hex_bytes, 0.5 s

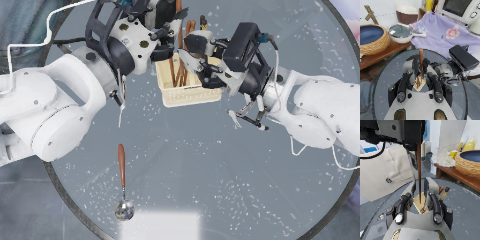R 9 658 278, -89 -1 46, 46 12 88, 21. L -4 562 292, 68 26 69, 73 -11 -67, 7. Camera 943, 0 97 22, 100 0 0

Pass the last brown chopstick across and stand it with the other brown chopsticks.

7DA82A4EC5C47687EBD186DD7D9854800800800FFF
